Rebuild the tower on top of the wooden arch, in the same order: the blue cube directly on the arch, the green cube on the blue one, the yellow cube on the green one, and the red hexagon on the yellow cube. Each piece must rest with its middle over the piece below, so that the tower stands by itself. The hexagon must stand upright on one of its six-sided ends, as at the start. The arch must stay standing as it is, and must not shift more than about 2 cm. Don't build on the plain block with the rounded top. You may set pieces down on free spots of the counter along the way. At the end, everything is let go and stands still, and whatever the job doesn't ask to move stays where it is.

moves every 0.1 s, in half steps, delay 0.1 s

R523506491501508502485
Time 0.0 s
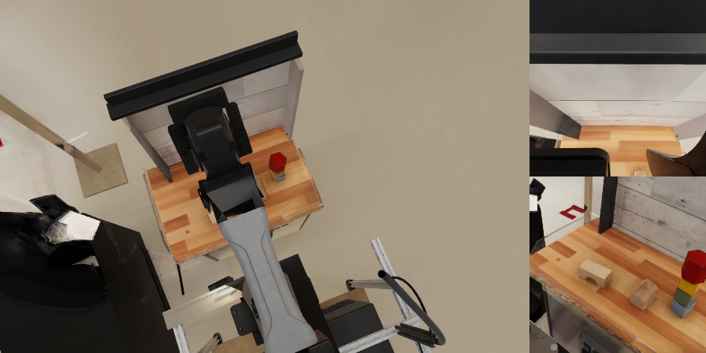C575 R477679314472566570593500537074

R545512485504518502485
R595550479496554500500
R636592476484590500505
R646624479472598500500
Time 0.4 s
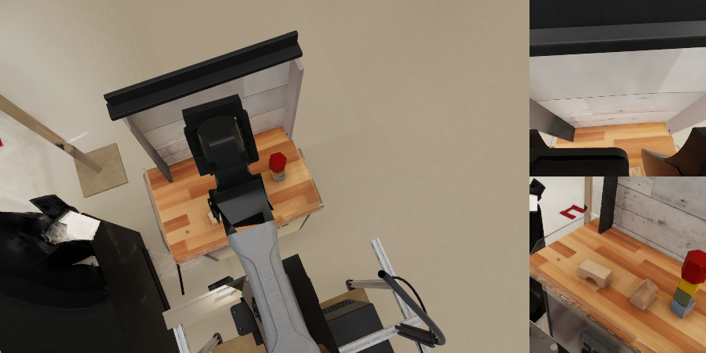C575 R485680312481564575597501524060

R639640481469592502500
R604620480472566500500
R571604479475544501500
R536566486484522500500
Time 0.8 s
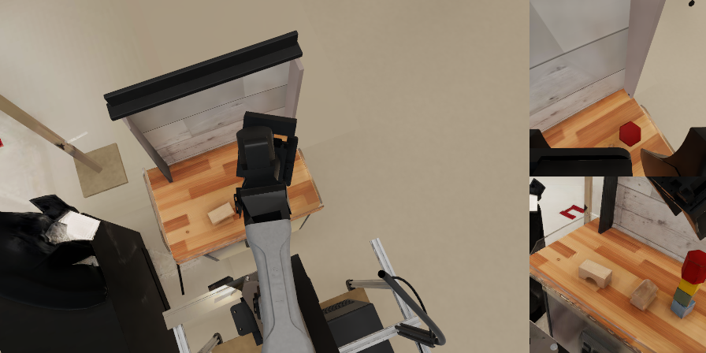C575 R505698309512574566598501481059

R514540492491512501500
R504524495496506500500
R504522495495504499500
R505524493495504499500
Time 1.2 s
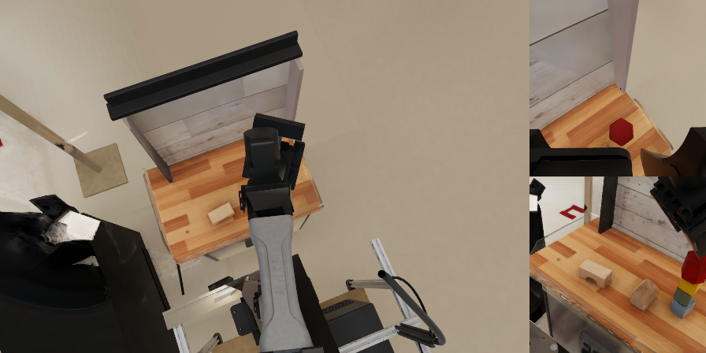C575 R507702308515576563597501476059

R507524491494504497500
R504524491493504500500
R503516494495502499500
R501508497
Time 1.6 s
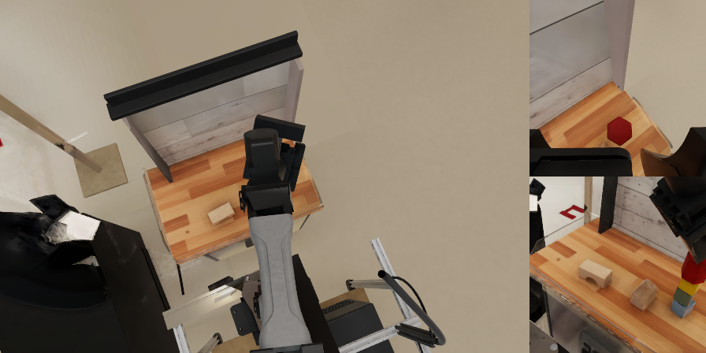C575 R508704308517577562597500474059

hold
hold
hold
R506514526507496500500
R511526554514492501500
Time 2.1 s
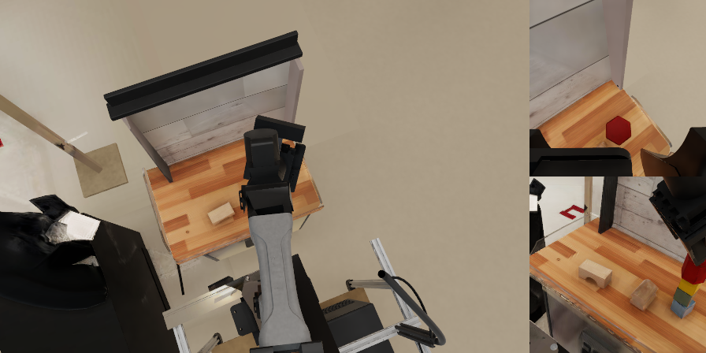C575 R508704308517577561596499474059

R514546555507490500500
R509552548501488502500
R501538534501488502500
R494524522501488502500
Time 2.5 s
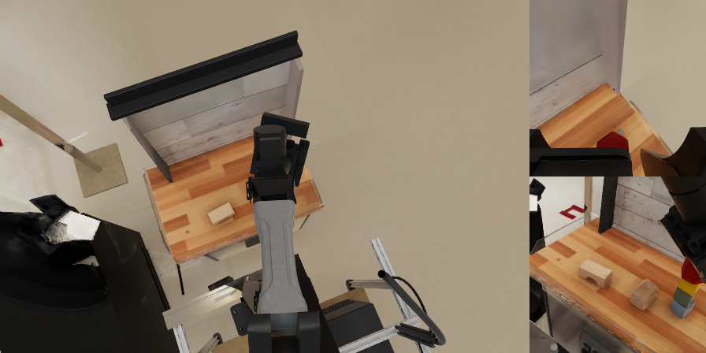C575 R512714313518578560596498473059

R492508514503490501500
R493498511503492501500
R493496509503494501500
R492498507501494502500
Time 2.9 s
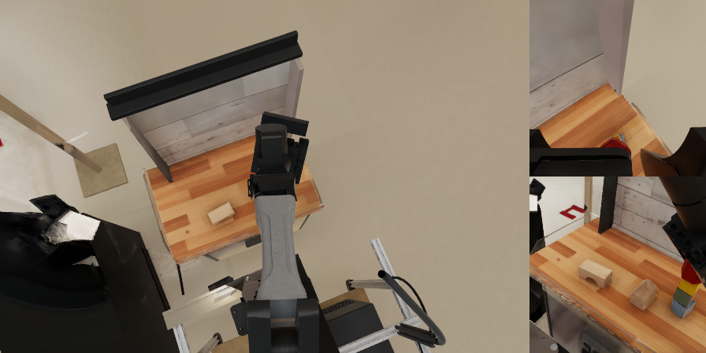C575 R512716315517578560597498475059

R492498507501494502500
R494498506501494502500
R494496506501494502500
R496494505
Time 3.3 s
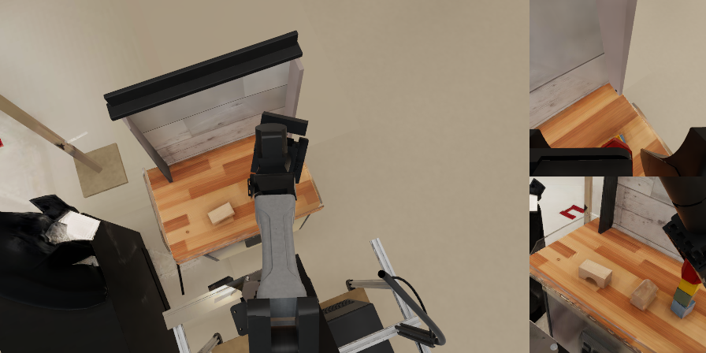C575 R511716315516578560597498476059

R498496504
R498496504
R499496503
R500496504
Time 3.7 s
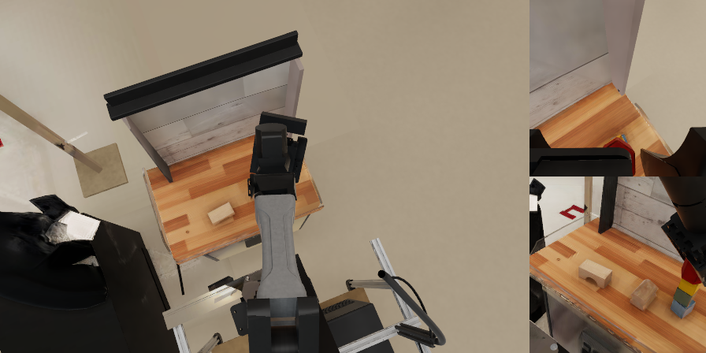C575 R511716315515578561598499478059

R502494503
R499496503
R499494503
R502494503
R502496503
R501496502
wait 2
R500498500500500500460
R501498502500500500460
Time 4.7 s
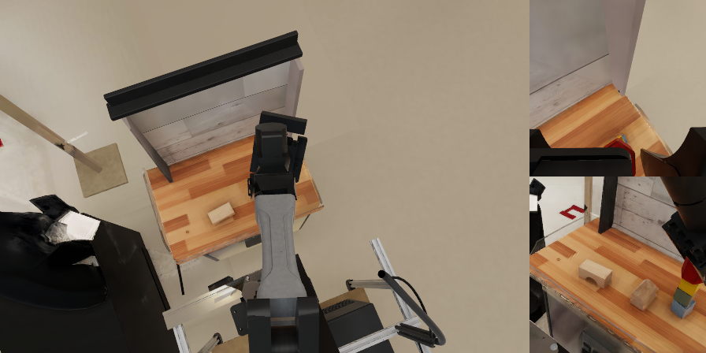C575 R511716315515578561598499478052

R500498500500500500460
R500500500500500500465
R502500499500500500465
R502500499500500500465
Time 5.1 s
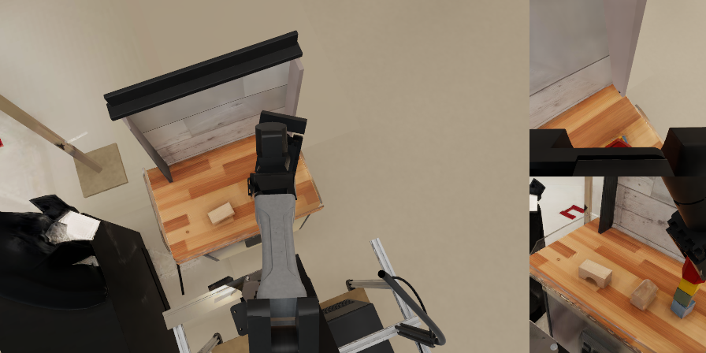C575 R511716315514578561598499478036

R504474486504496500490
R503448473507494500490
R493460430512444500490
R482484395514398501490
R507540394511392491490
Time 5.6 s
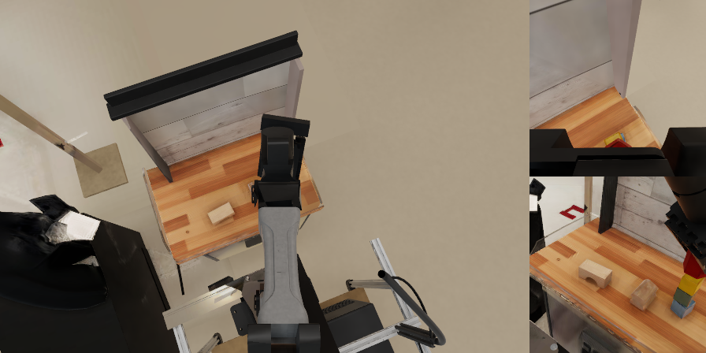C575 R512709311507573567599501489036

R523588412506402483490
R515622459495418487490
R501626495491428493490
R486604515495442499490
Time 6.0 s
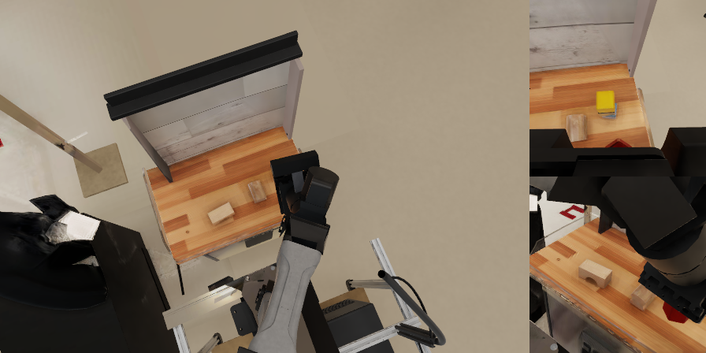C575 R519721298484575564596497527036

R480582514500458500490
R483552503504476500490
R487538494501488502490
R489526490501494502490
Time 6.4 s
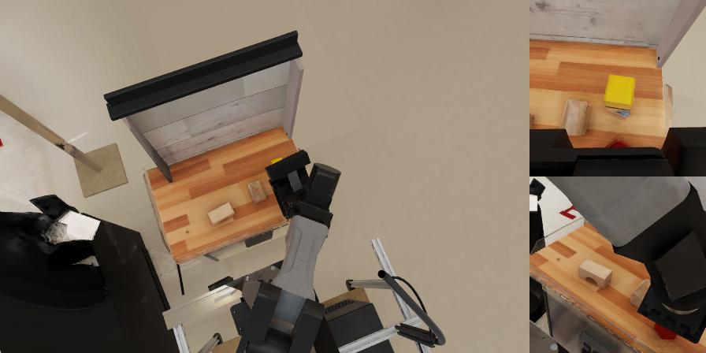C575 R517734299471578556589500545036

R489518490
R489514490
R489514490
R490514487
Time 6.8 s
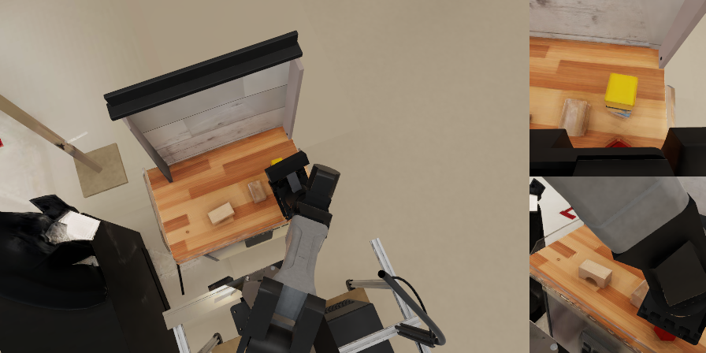C575 R517735300471577557589499546036

R490514487
R492512486
R494506494
hold
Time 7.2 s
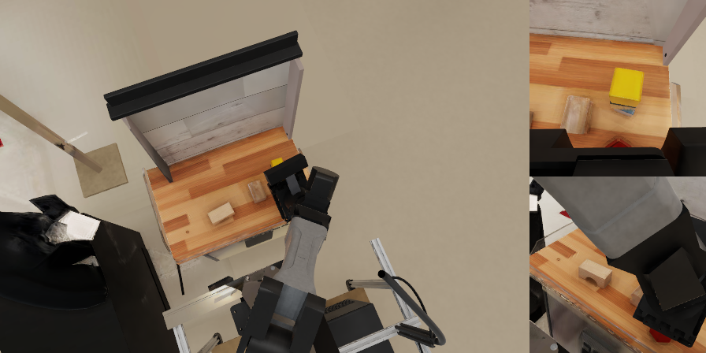C575 R516737298470577556588501547036

hold
hold
hold
hold
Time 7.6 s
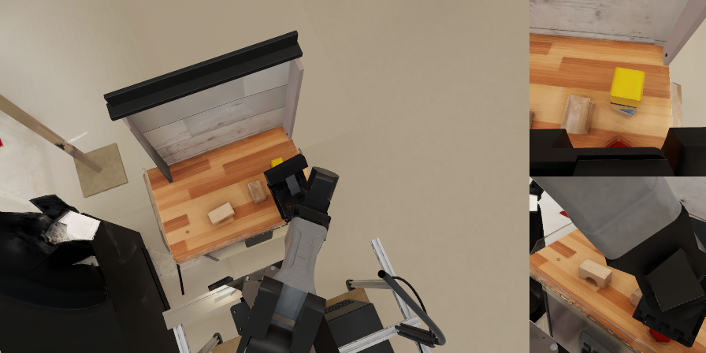C575 R516737298470577556588501547036

R499500498497500499525
R499502498497500499525
R499502498497500499523
R499500498498500501505
hold
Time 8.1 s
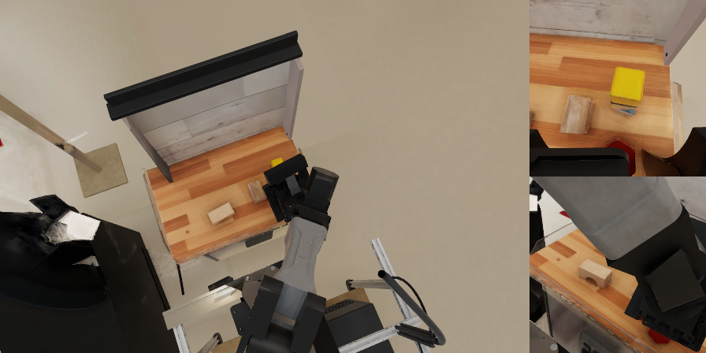C575 R516737298470577556588501547060

hold
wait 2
R512458500507500496500
R523418503515500494500
R535378493511518491500
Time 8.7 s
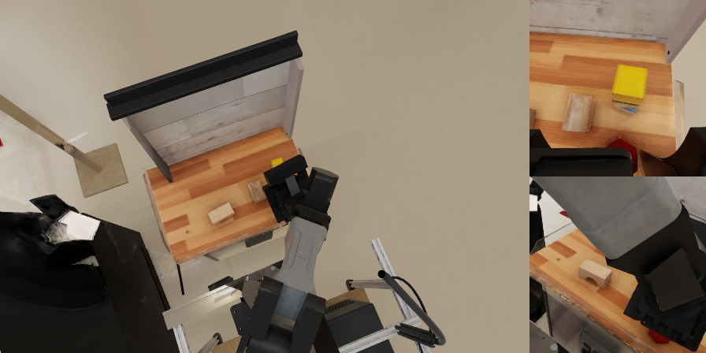C575 R516736297469578555588501547059

R544358484505536493500
R508376521501534497493
R473406557496528505493
R451474552484518509500
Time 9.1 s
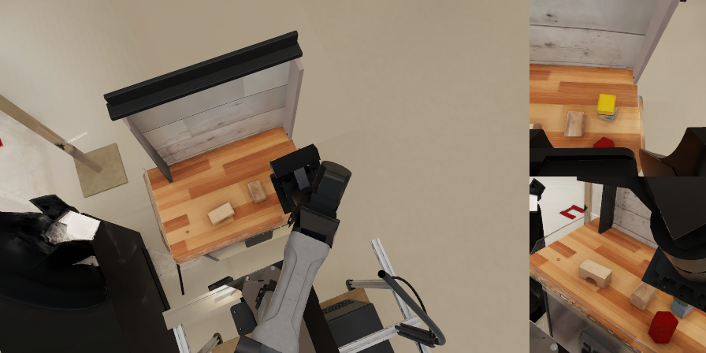C575 R520713301479573565592493538052

R455522531478516510500
R484532505482516506500
R503516501492514502500
R511500503499512498500
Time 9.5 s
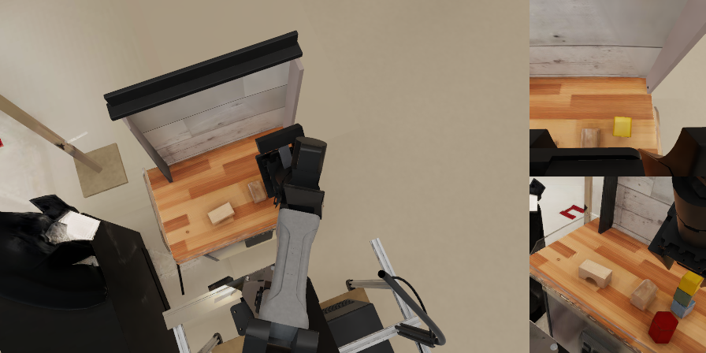C575 R512714307477578559593501536052

R509498504502508499500
R509498504502508499500
R509498504502506499500
R509498504502506496500
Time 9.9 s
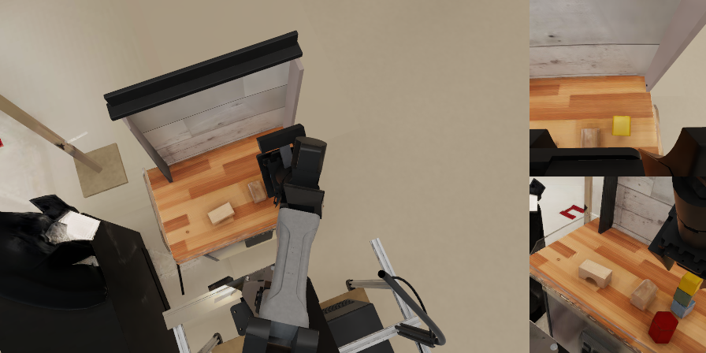C575 R512714306478578558594502533052

R506498503
R504498502
hold
hold
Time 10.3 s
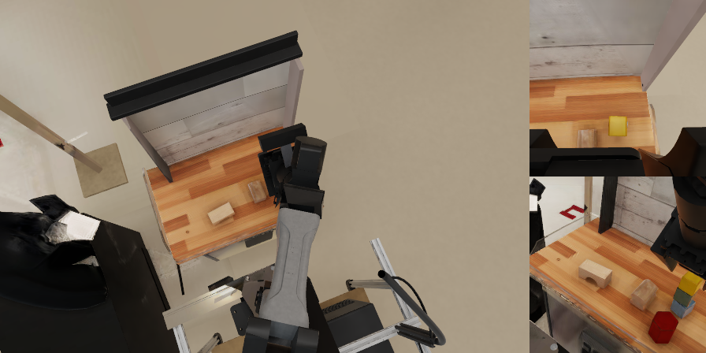C575 R513714307480578559595500531052

hold
hold
hold
hold
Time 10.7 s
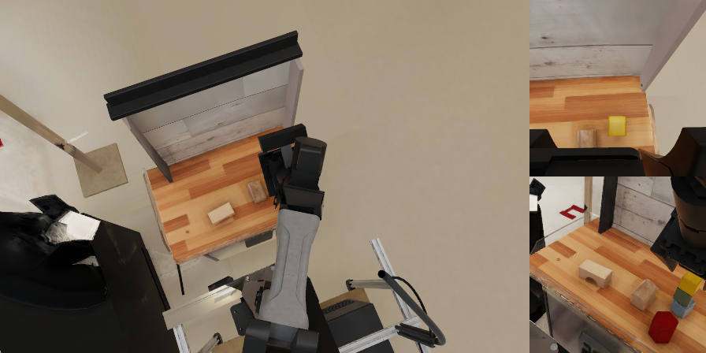C575 R513714307481578560595500531052

hold
R497508530507502500500
R494518561513506499500
R488538563507508500500
R484556549498508501500
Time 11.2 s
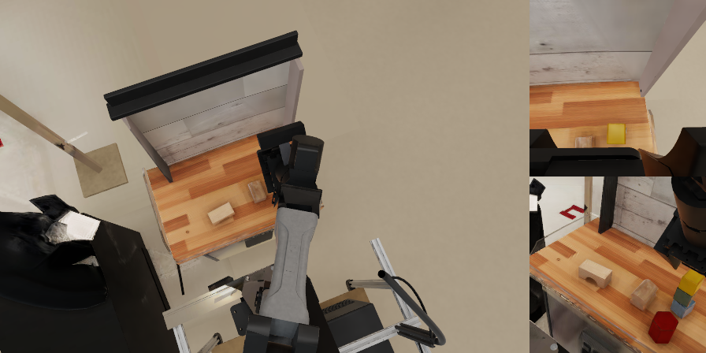C575 R512715311481576563595499530052

R492550526494506501500
R497540515494504501500
R502520511
R502512508
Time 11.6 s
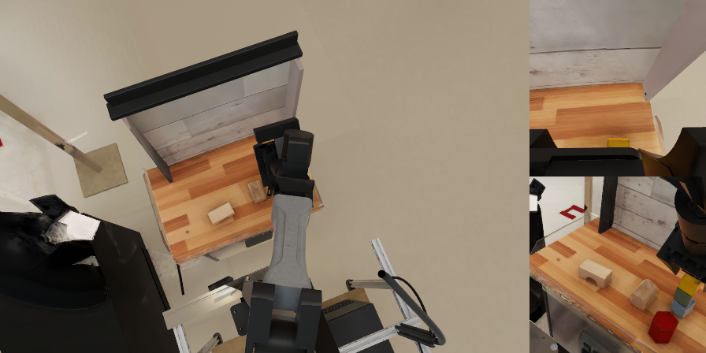C575 R511722315482577561596500528052

R500510504
R501510502
R500512500
R500512500
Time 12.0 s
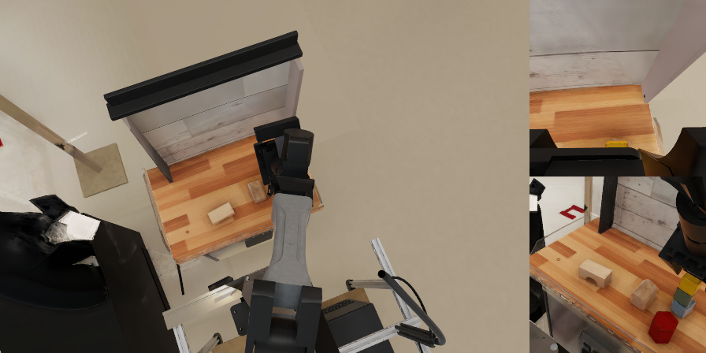C575 R511722315482577562596500528052

R500510500
R500506500
hold
hold
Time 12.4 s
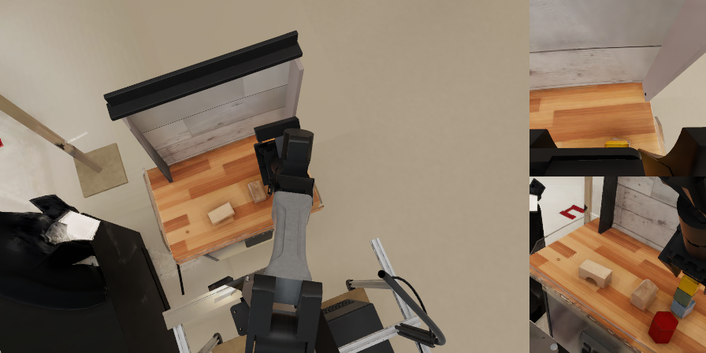C575 R511724315482578560596500528052

hold
R500500500500500500460
R500500500500500500460
R500500500500500500462
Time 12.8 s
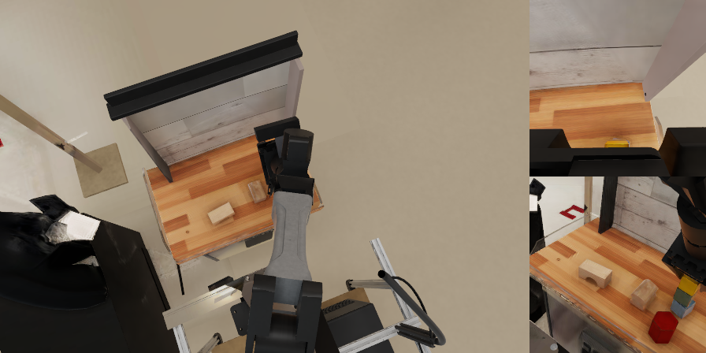C575 R511724315482578560596500528032

R500500500500500500476
R500500500500500500476
R500500500500500500476
R499458510506500499490
R498418520512502497490
R477414536517512497490
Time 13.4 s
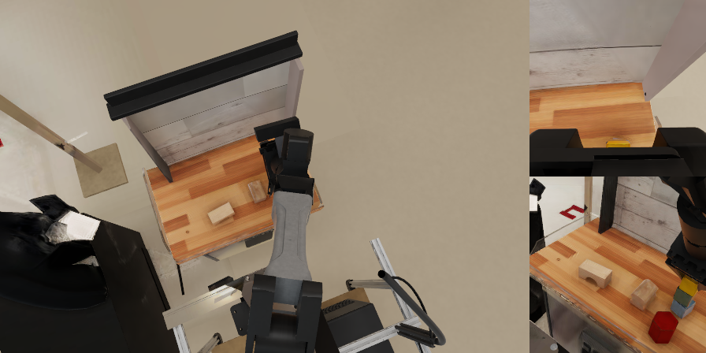C575 R511723315482578560596500528025

R459422552522522499490
R412478544518518503490
R385526537513512506490
R395574515503506505490
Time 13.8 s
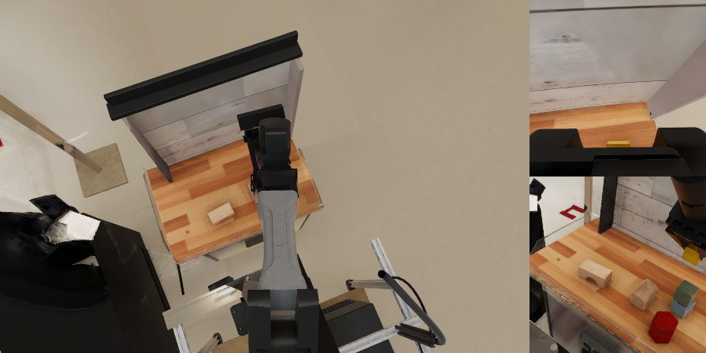C575 R500715322485573567597497525025

R422612493491506505490
R470604485489510502490
R498576492495510499490
R505538504502508499490
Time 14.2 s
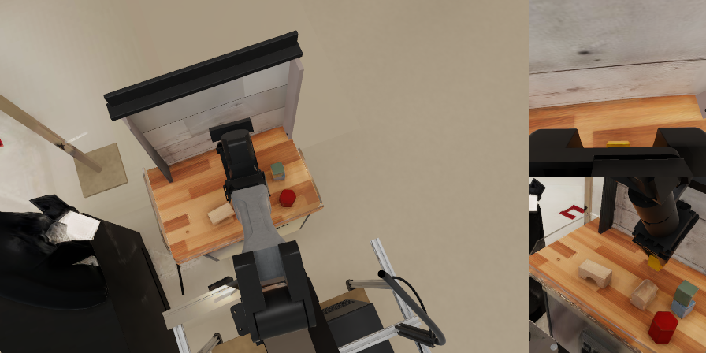C575 R487734318483578560597500526025

R506518510504504500490
R503506510
R503504505
R504502502
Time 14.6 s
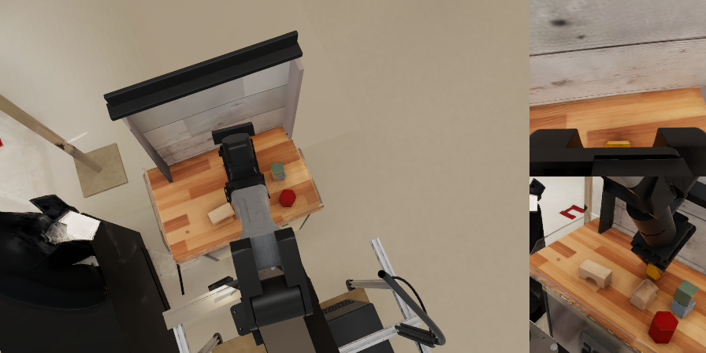C575 R487737318485578560597500524025

R504502500
R504502500
R504504500
R504502500
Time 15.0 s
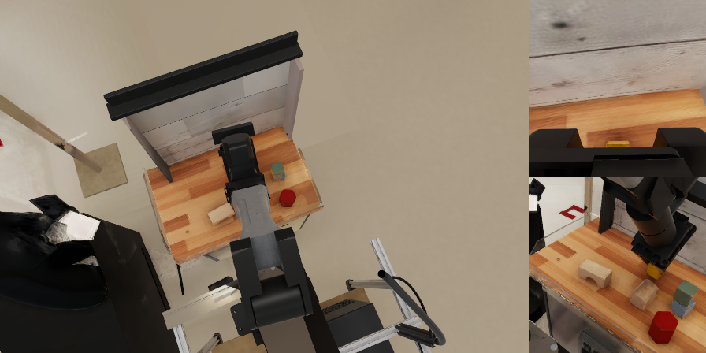C575 R487737319485578561597500524025

hold
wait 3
R502500499500500500528
R500500500500500500528
R500500500500500500526
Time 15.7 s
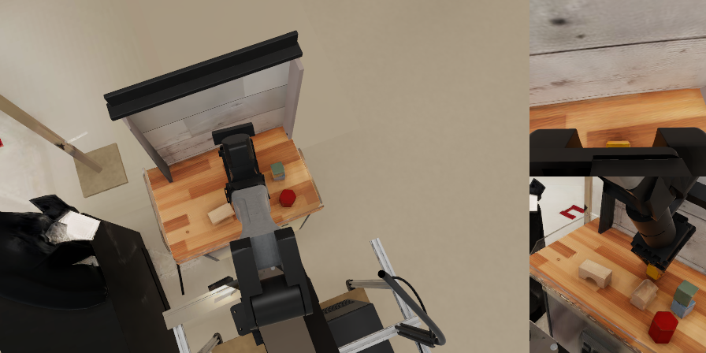C575 R487738318485578561597500524036

R500500500500500500506
hold
hold
hold
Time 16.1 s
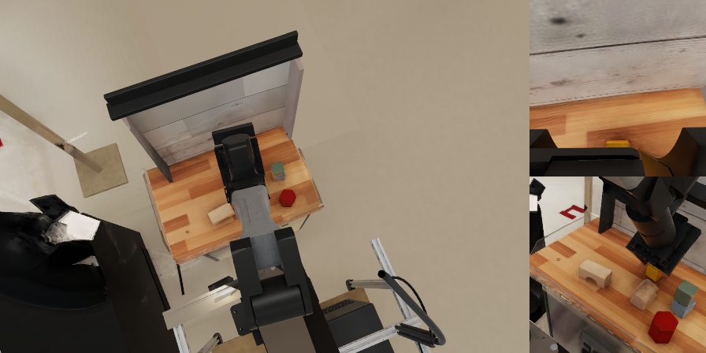C575 R487738318485578561597500524052

hold
R506466490504500502500
R509432481508500502500
R529404446509486504500
R544388416507468505500
R596414423500478500500
R632446436493490495500
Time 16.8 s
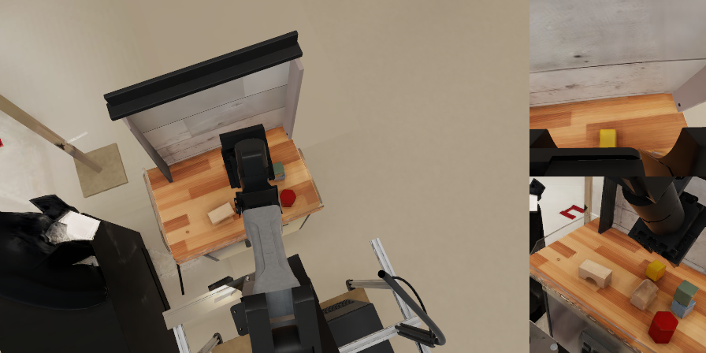C575 R495721314483571569597499526052

R606506456479496496500
R560534472474492499500
R505524488483484503500
R488508495491484505500
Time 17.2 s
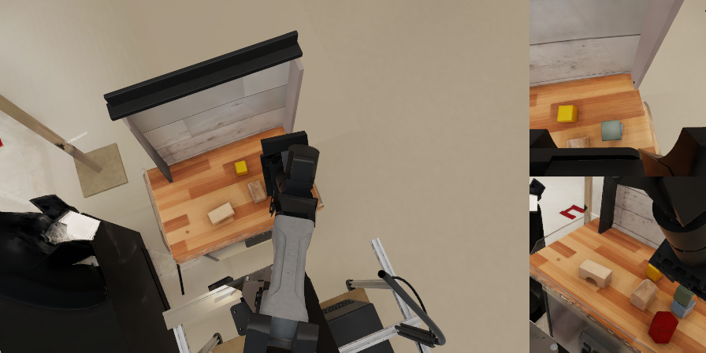C575 R514722308488577563598498521052

R488486503500488504500
R491480508504492502500
R492480507504494502500
R493480509504494502500
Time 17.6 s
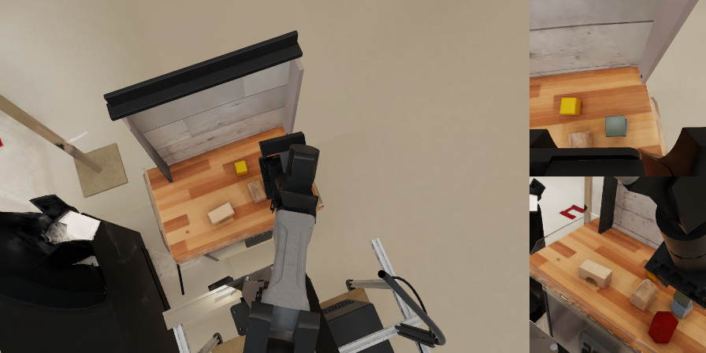C575 R513724307485579560597500524052

R494484506503494501500
R496488505
R497494499
hold
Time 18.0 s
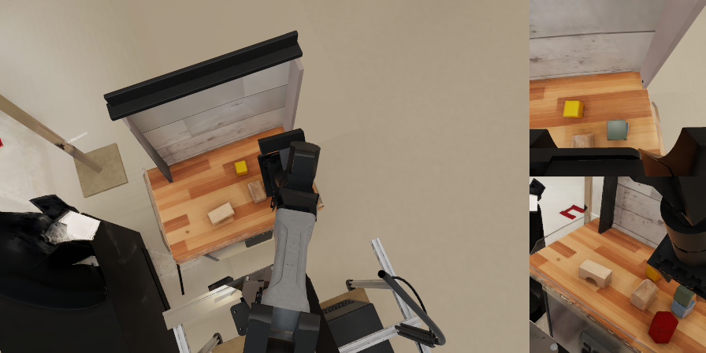C575 R513722308483578561596500527052

hold
hold
hold
hold
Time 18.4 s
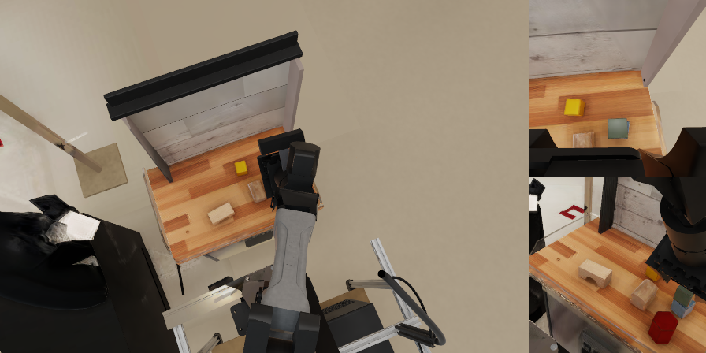C575 R513722307483578560596501527052

hold
hold
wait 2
R500512528507500500500
R499522554513498499500
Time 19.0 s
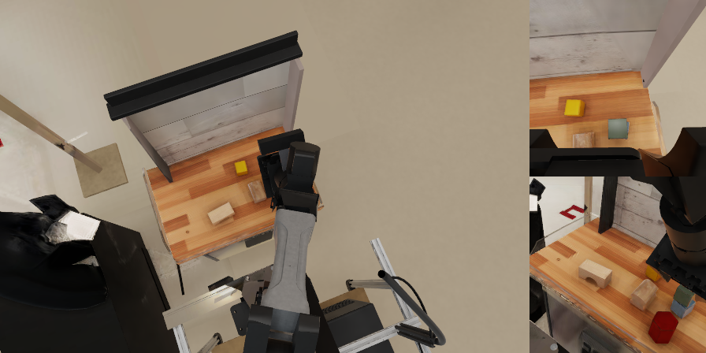C575 R513721308483578560596500527052

R494542557509498499500
R486558543500498500500
R484552524497498502500
R493542511494500501500
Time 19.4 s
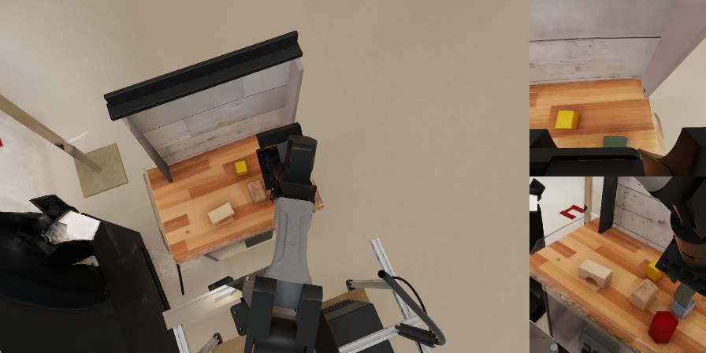C575 R512727314481577561596499529052

R499528505
R500522500
R500516500
R500514500
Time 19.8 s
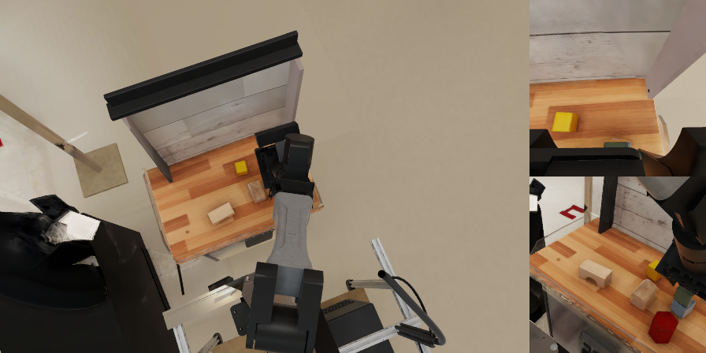C575 R511729315481577560595500530052

R500516500
R500516500
R499514498
R500512496
R500508496
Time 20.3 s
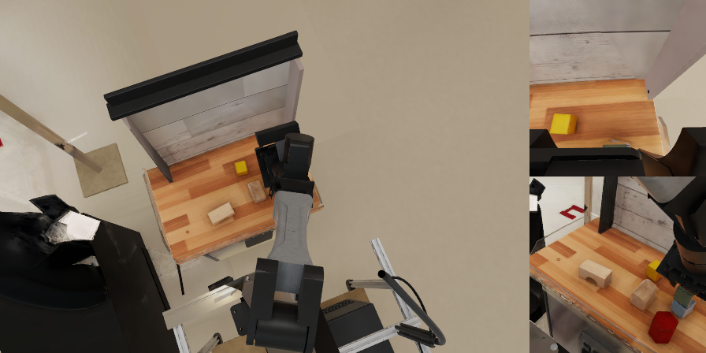C575 R511730316481577560596500529052

R499508494
R499508494
R499508494
R500504496
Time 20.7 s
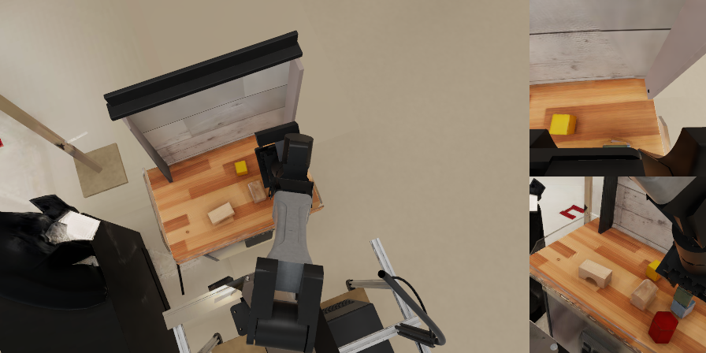C575 R511730316482577560596500529052

hold
hold
hold
R501500497500500500460
R501500497500500500460
